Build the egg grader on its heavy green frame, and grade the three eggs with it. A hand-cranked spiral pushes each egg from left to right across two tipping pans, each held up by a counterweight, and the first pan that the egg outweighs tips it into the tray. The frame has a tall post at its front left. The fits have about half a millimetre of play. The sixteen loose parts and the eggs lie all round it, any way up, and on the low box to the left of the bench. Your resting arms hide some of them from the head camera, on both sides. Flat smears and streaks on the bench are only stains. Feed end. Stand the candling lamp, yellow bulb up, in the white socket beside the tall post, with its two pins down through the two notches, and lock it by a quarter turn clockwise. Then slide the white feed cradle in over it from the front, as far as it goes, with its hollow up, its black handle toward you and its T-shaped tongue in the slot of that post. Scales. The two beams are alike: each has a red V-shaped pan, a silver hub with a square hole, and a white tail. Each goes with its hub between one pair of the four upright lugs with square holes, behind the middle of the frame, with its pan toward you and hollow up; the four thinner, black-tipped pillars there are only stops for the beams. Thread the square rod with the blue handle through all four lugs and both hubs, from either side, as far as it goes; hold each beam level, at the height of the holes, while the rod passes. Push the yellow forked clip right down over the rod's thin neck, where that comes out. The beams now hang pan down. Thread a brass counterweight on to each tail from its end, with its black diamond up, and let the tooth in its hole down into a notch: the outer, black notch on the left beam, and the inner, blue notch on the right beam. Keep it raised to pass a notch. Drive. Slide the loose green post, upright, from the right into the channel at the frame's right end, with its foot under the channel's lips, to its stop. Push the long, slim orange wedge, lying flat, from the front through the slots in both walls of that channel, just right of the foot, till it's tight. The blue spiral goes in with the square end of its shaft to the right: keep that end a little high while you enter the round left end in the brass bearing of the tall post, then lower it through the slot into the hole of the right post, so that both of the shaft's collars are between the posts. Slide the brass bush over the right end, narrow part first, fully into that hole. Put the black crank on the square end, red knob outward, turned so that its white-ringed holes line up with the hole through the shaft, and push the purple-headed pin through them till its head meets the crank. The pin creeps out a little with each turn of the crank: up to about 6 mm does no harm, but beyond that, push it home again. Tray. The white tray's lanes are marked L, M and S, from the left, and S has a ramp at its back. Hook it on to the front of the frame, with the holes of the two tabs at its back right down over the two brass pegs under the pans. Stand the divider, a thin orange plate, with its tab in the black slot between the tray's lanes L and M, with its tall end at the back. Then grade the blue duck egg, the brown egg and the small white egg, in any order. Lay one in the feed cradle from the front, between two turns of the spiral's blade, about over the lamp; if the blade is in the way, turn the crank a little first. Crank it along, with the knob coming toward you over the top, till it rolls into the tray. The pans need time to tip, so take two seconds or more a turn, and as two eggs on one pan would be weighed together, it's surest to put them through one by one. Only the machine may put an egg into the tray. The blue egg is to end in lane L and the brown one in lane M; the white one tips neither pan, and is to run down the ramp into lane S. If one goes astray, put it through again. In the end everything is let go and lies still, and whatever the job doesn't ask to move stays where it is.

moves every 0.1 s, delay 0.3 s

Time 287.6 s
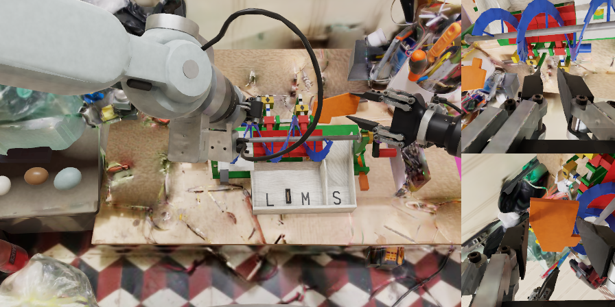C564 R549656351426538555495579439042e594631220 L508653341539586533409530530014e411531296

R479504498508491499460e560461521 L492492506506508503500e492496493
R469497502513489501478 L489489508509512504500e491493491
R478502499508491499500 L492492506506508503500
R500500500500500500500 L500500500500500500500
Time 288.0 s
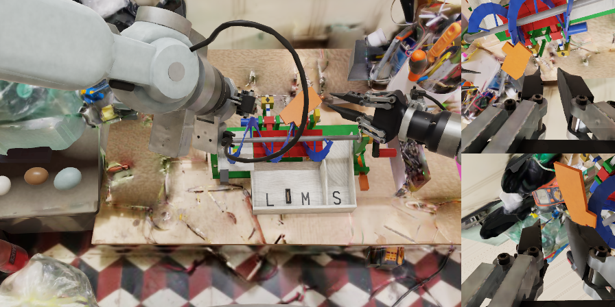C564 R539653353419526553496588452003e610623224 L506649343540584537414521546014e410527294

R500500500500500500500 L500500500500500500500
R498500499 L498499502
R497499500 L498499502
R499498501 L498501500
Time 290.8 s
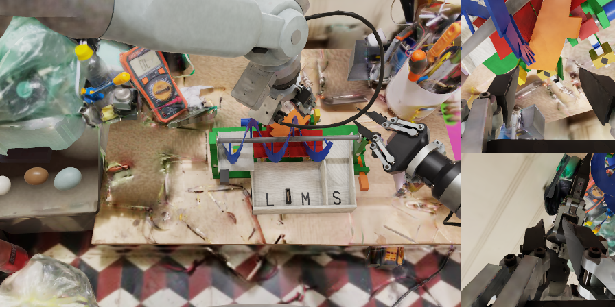C564 R551648342444525579440553440017e588628191 L529676359525595517422509562055e447551311

R503496500 L498503502e499508500
R500497501e495502502 L499501502e497506500
R499498501e495502502
R499496502
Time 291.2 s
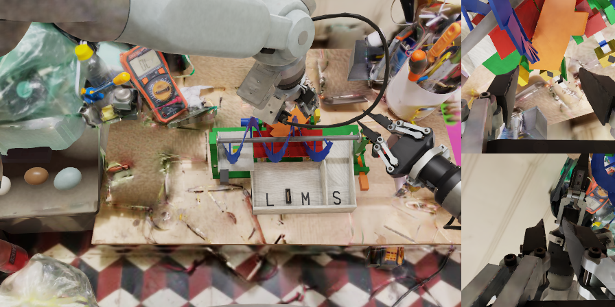C564 R552647340447526581435549442017e581630189 L530678360524596516422509563055e449553311

R500496502
R500497501
R500497501
R500497501
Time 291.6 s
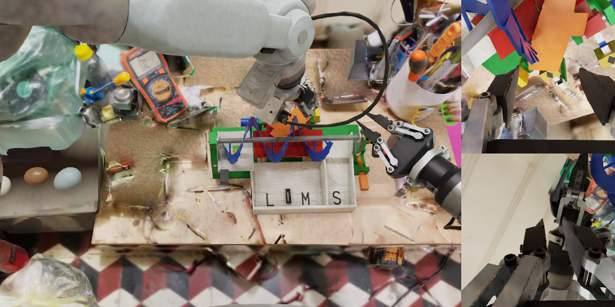C564 R552648340447526581435548442017e580630189 L530678360524596516422509562055e448554311

R500497501
R499497501
R499497501
R499498501
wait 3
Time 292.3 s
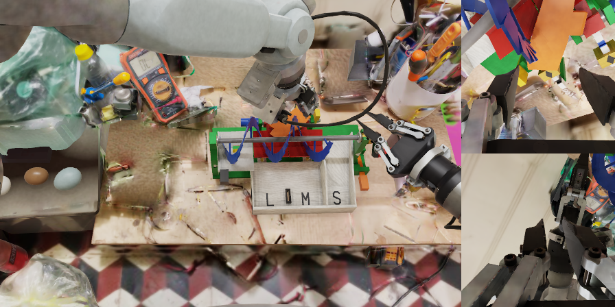C564 R552647340447526581435549442017e580630189 L530678360524596516422509562055e449555311

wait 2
L502509501501500502500
L504516502502500503500
L504514500
L501511502502501501500
L501510504
L502511500501500501500e503514499
L501508500e501512499
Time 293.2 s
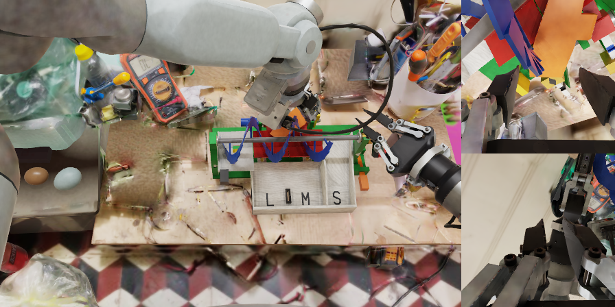C564 R552647340447526581435549442017e580630190 L531683361521596519422505562055e452558311

L503506501
L502506502
L503507501
L503507500
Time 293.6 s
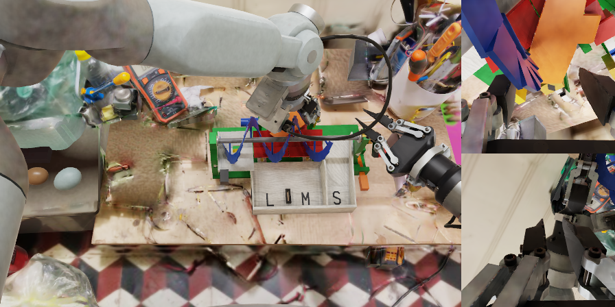C564 R552647340447526581435549442017e580630190 L532686362520596520422504562055e453562310

L501504501500500501460
L500502500500501501460
L500501500500501500460e497506499
L499501500500500500460e496506499
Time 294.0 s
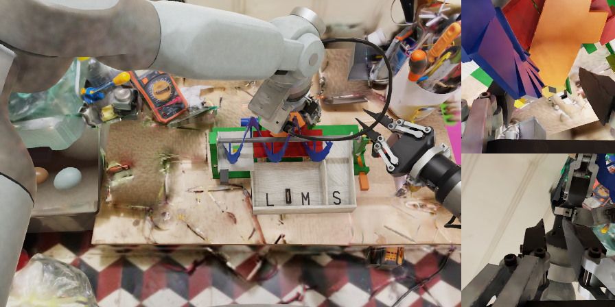C564 R552647340447526581435549442017e580630190 L533688362520596520422504562046e454564310

L500501500500499500460
L500501499500500500460
hold
hold
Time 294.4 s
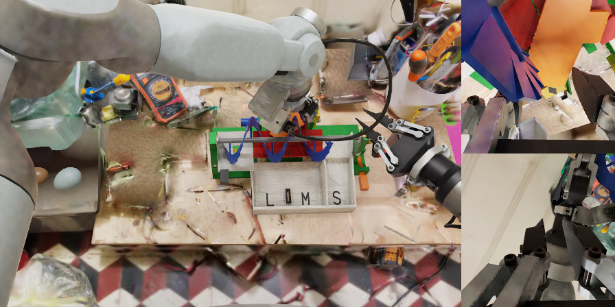C564 R552647340447526581435549442017e580630190 L533689362520596520422503563042e453565310

R496500500502496494500 L498496501
R492499501505491488500 L496491504
R489497501507489486500 L494483507
R489498501506489486500e511501513 L495478508
R489500500505489486500e508502513 L495470504
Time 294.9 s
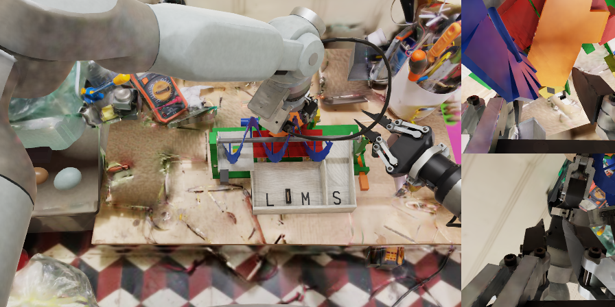C564 R550647340444528578443556440017e583630191 L532688363520596520422503563042e452563310

R490497502506490486500 L494465500
R493497501504494491500 L497474499
R492497501505493491500 L499477495497497493490
R490499500506490488500 L499475490494494487490
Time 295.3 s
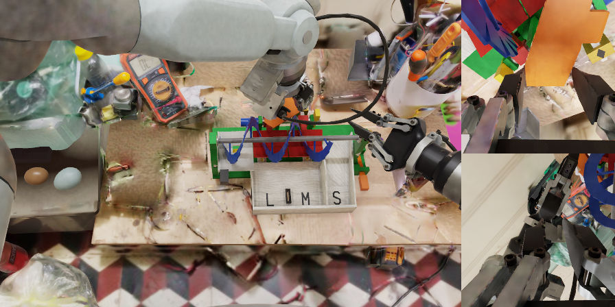C564 R546647341439534572466571438017e588630196 L528677365520596520422503562042e447558310

R489498501506489486500 L497474494494491485490
R489498501506489485500 L502479491494492484490e469492493
R488497501507489485500 L504483488493492484490e471494492
R488497501507489486500 L499484490493492485490
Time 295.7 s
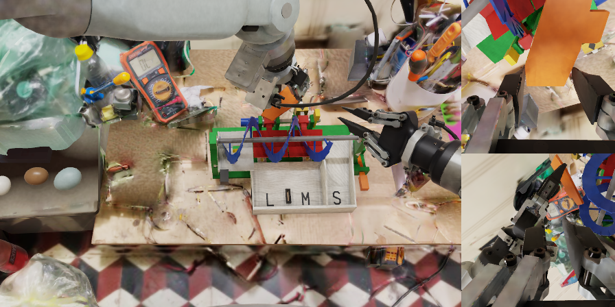C564 R542646341437539567486579440017e593629201 L527667364532593516418518555042e437553309

R488498500506488486500 L500483490493492484490
R489498500506489485500 L502483489493491484490
R489497501507489485500e526488520 L502483489493491484490
R487496500507488486500e529486522 L502482489494492484490
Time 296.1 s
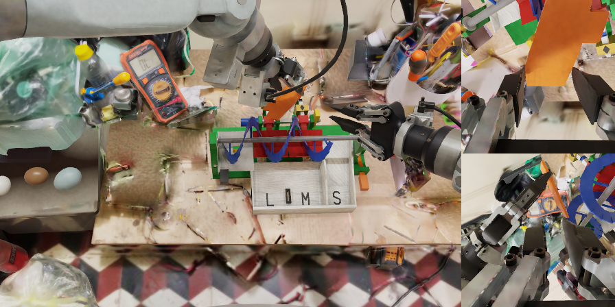C564 R538646341436546561510584447017e599628207 L527662361548587513419539544042e426552306

R489498500506489486500 L501483490494492485490e477503488
R489498500505491488500 L502486490494493486490e482503489
R491498500504493491500e518488517 L501490492496496490490
R492498500504493491500e522485518 L500496496498498496490
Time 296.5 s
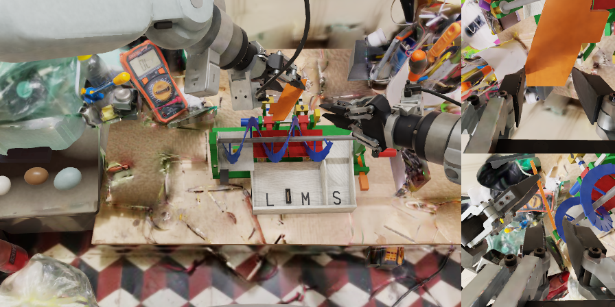C564 R534645342438556556538583459017e609623216 L527654357567573513427562527042e413555300

R493499500504492490500 L503498498
R492498500504492491500 L503498499
R493499500504493491500e514488518 L502498499
R492499500504493490500e516485520 L502498499
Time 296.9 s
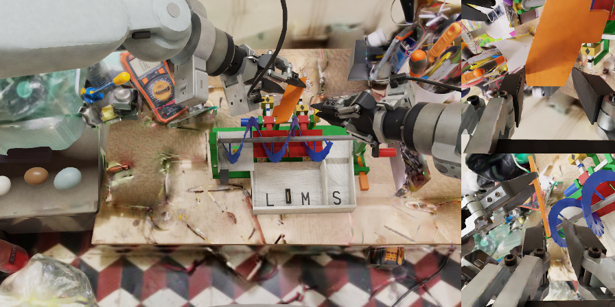C564 R531645342441561552554579469017e615619223 L527652355572568513431569522042e409556298

R492498500504492490500 L502498499
R494498500503495495500 L502498500
R498499500e504496504 L502498500
Re504496501
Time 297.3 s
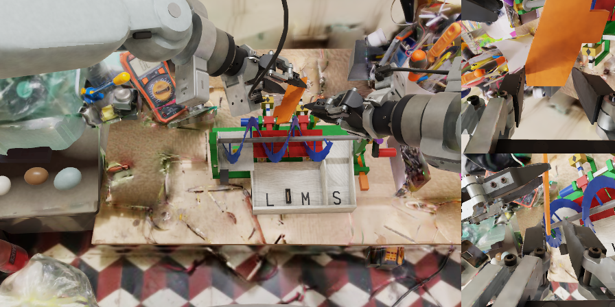C564 R528645342444566550567572479017e619616229 L527652355572568513431569522042e409556298

hold
hold
hold
hold
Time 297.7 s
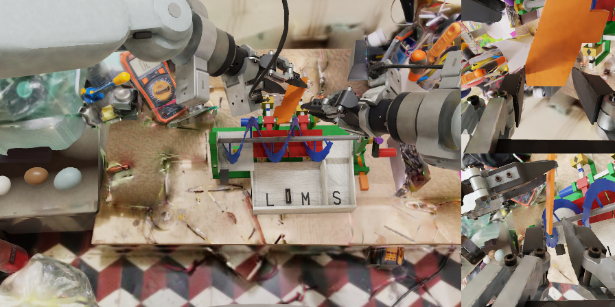C564 R528645342445567550568571481017e620615231 L527652355572568513431569522042e409556298

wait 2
R495507505
R492512508501500502500
R493511506e502497505
R496511504e506493507
R496509506
R495509506
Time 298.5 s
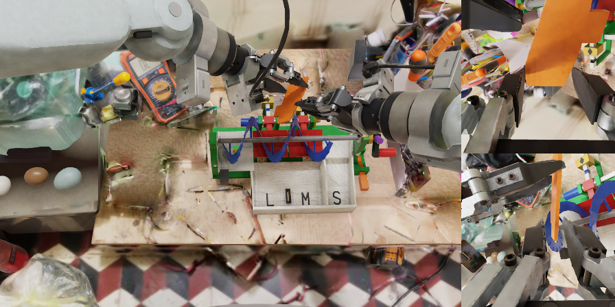C564 R525647344443564551566573482017e619615233 L527651355572568513431569522042e409556298

R496506504500500501500
R497505503e505494505
R497506504e506493507
R497507504
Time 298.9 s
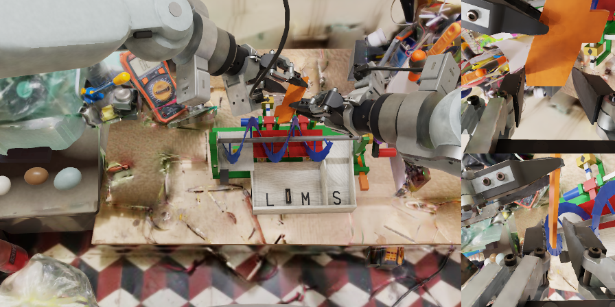C564 R523650346443564551566573482017e620614235 L527651355572568513431569522042e409556298

R497507504
R498504503
R499502501500500500483
R500501501501500500483e506494504
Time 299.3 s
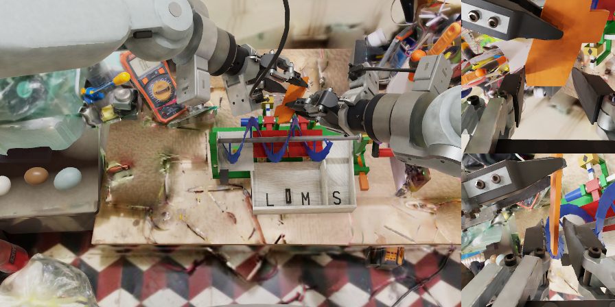C564 R522652347442564551566573482017e620613237 L527651355572568513431569522042e409556298

R500501500500500500489e506493504
hold
hold
hold
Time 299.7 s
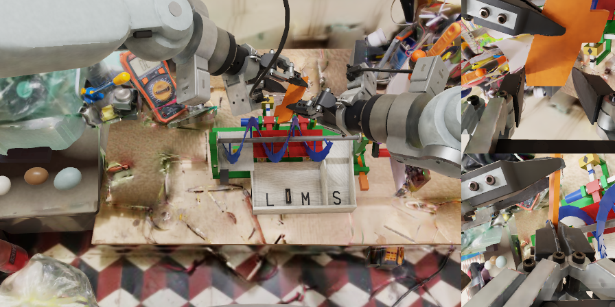C564 R522652347442564551566573482004e621613238 L527651355572568513431569522042e409556298

hold
L500501499500500500514
L500501499500500500514
L500500499500500500512
L499501500500500500505
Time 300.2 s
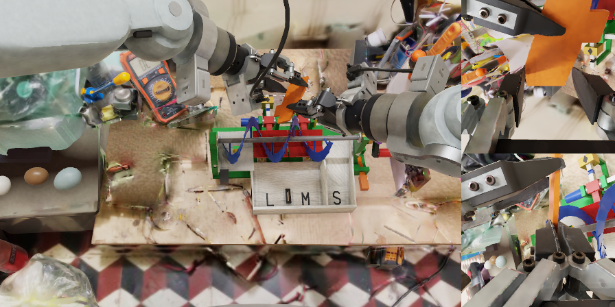C564 R522652347442564551566573482004e621612238 L527651355572568513431569522042e409556298

hold
hold
hold
hold
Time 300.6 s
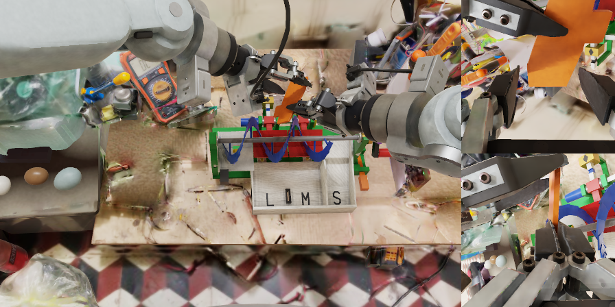C564 R522652347442564551566573482004e622612238 L527651355572568513431569522054e408555297

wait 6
R501505486500498495497 L494494499
R501510472499497490497 L488488497
R499512462498496489497 L485484496
R497507474499497493497 L492489495
R499507475499497493497 L489496494500503500500
R502511469499497490497 L484499491499506499500
R501513462498496489497 L478500492499505500500
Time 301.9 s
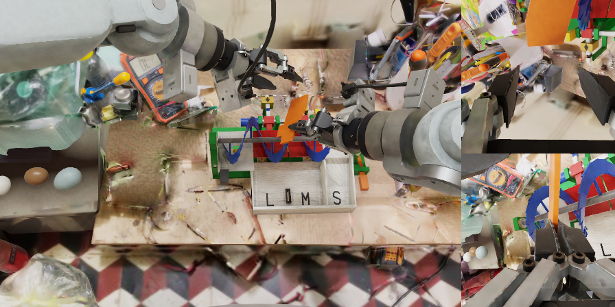C564 R522656337449572547575564484004e623610236 L522647355572568514431569522054e404554295

R499508474499497493497 L485499498
R501509476499497493497 L484504494500506500500
R506514471498497489497 L478510489500510499500e498494499
R505517464498496488497 L468515492499509500500e498493499
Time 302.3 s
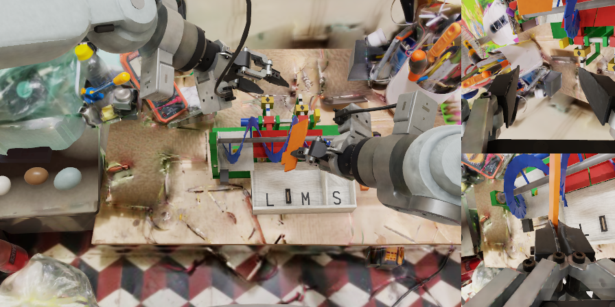C564 R523660326457579544584553487004e624610234 L516647352573567509433570525054e401552293

R502524478498495488497 L466515491499509501500
R501534490497495486497 L468513491500510500500
R501527500498497490497 L476511494500507500500
R500526505498497491497 L478512494499506500500e507491505
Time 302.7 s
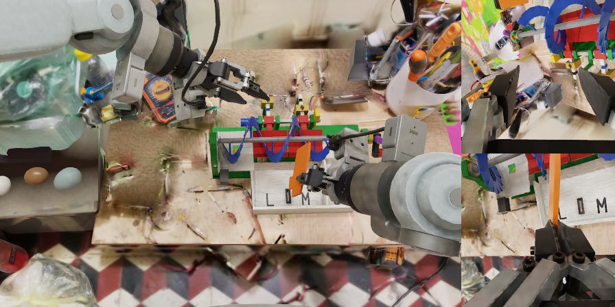C564 R526667315469586541592538490004e623611235 L506651347575566497439571535054e400551292

R502531511499497489497 L476511491499508500500e510489508
R500522508499498493497e491501521 L479510496500506502500
R501521507498498494497e494498522 L482508498500505501500
R503523512499497492497 L481508494500507499500
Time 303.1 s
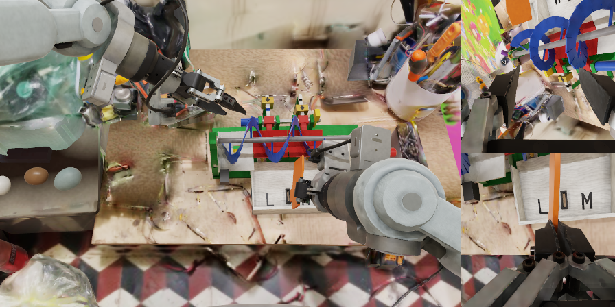C564 R526679318481590538597523494004e617615240 L496655343574566487444572541054e401551292

R501518507499498494497 L485508496500504500500e510492507
R501517505499499495497 L486508497500503501500e512490508
R502517507499498494497e493497520 L487505495500506501500
R501515505499499495497e496494521 L486506498500504501500
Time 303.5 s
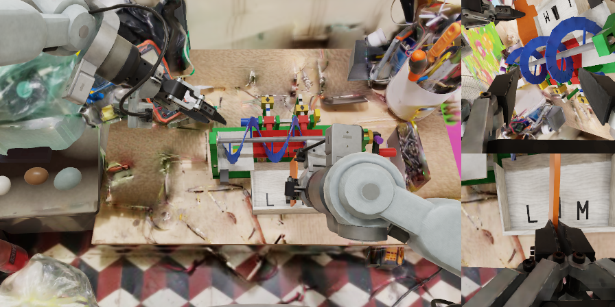C564 R526686321487592536599515497004e614616247 L490658341573565482447572545054e403550293

R502511506499499495497 L489505498500503500500
R501512504499499496497 L491504497500503500500
R500511504499499497497 L491505497500503500500e510495506
R501509503e498495512 L494503498e511494507
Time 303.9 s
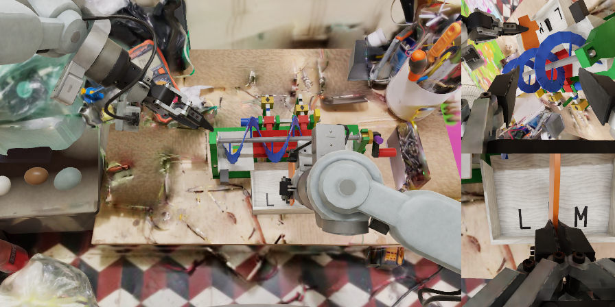C564 R527692323494593535600507499004e611616253 L485660339572566477450572548054e406548296

R500507503500499498497e499493514 L494503499500502501500
R502507503500499497497 L494502500
R502508502500499497497 L495502499500502500500
R501507503500500497497 L494503497500503500500
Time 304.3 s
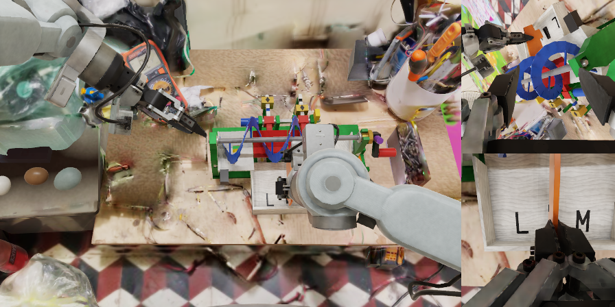C564 R526695325496594534600504500004e609616256 L482662338571565475452572550054e408547297

R501506502e498495511 L495503499
R500503501e501494509 L498502500
Le505497503
R502501499 Le505496503
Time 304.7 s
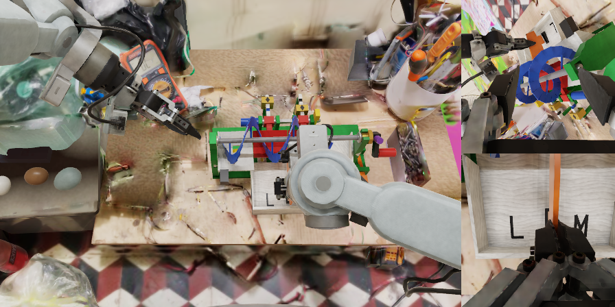C564 R527698326499594534600501501004e608615259 L480663337571565473453572551054e409547298

hold
L501498501
L501498501
L501499501
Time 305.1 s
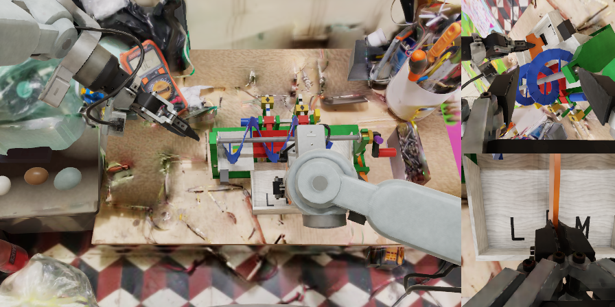C564 R527698326499594534600500501004e608614261 L479663337570566472453572551054e410547298

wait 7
R499502500
R499504500
R500504500
R500504500
R499504499e501496505
R499504499e501496505
R500504501
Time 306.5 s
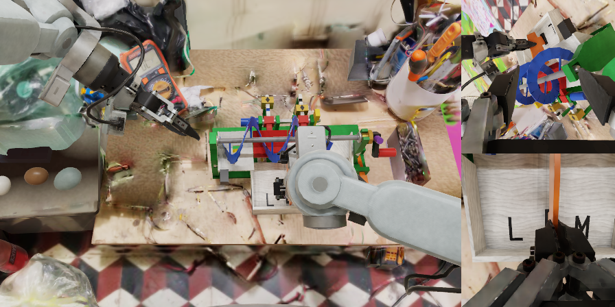C564 R527699326499594534600500500004e608614261 L479663337570566472453572551054e410547298

R500505500
R500506500
R500507500
R500507500
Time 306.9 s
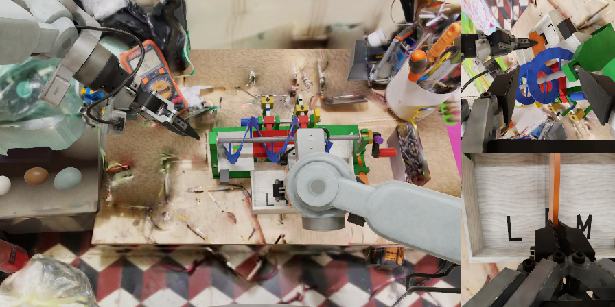C564 R527701326499594534600500500004e608613262 L479663337570566472453572551054e410547298

R499504500
R499502500
R499501500
hold
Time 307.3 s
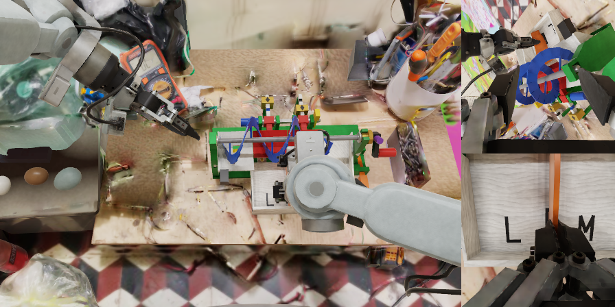C564 R527703326500594534600500500004e607613262 L479663337570566472453572551054e410547298

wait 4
R499500500
hold
R499500500500500500514
R499500500500500500510
R499500500500500500508
hold
hold
hold
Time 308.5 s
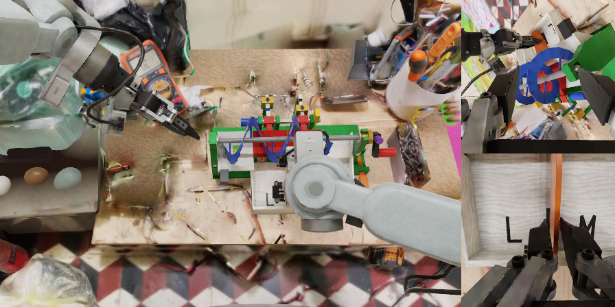C564 R527703326499594534600500501013e607613262 L479663337570566472453572551054e410547298

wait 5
R501491497 L486504497505499501508
R501482494 L472509495509497503508
R500477492 L464513490510497504506
R499485495 L482507490505499501500
R502488492501495501523 L483506491505499501500
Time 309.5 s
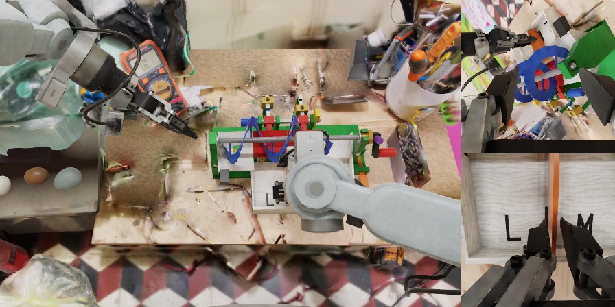C564 R527700324500594534600500500013e608613262 L473665338569569479450567555060e406545296

R507488486501491502523 L474509493509498503500
R510486482502489502517 L465513490510497504500
R505491488501493501505e518484498 L481507491506498501500
R505494486501492501500e518482499 L482506492506498501500
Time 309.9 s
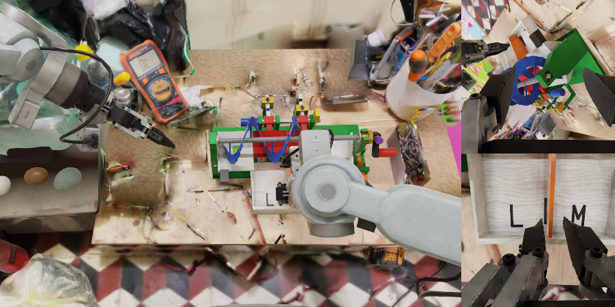C564 R528694321496594535600501506031e613610260 L463668336567573490446558561062e398543289

R507491487502489502500 L474509493509498503500
R513491482502487502500 L466512490510497504500
R507494489501492501500 L482507491506498502500
R510495491501492501500 L482506493506498501500
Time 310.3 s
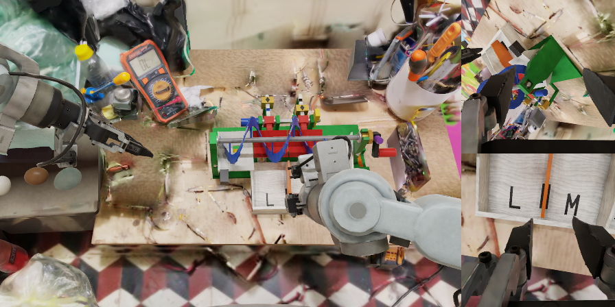C564 R531691316490593536598503519035e621603257 L452672334565576501442548566062e390542281

R512493493502489502500 L475508494509498502500
R519493491502488501500e524467491 L466513490510497503500
R520493495502487502500e524463492 L469512490510497503500e481507471
R524493499502485502500 L469511491510497503500
